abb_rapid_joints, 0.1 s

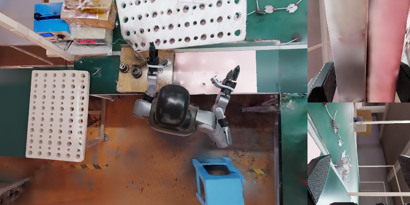R joints 20 -37 5 -44 -58 35 4, 270 -260 163, 98 -21 -2, 1 -4 100, 82. L joints -4 9 -14 -30 88 22 0, 324 145 222, 92 8 38, 38 -5 -92, 58. Camera -1 -5 1076, 5 12 -99, 17 -98 -11
T_ROB_R: MoveAbsJ [19.6,-37.0,4.9,-43.8,-57.6,35.3,3.6], vmax, fine, tool0;
T_ROB_R: g_MoveTo 82.1;
T_ROB_L: MoveAbsJ [-3.9,9.3,-13.7,-30.4,88.0,21.9,0.3], vmax, fine, tool0;
T_ROB_L: g_MoveTo 57.9;

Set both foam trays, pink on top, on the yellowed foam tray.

T_ROB_R: MoveAbsJ [20.5,-37.3,3.5,-43.8,-56.4,34.6,2.8], vmax, fine, tool0;
T_ROB_R: g_MoveTo 81.9;
T_ROB_L: MoveAbsJ [2.5,9.8,-11.6,-34.6,85.6,22.4,9.9], vmax, fine, tool0;
T_ROB_L: g_MoveTo 15.8;
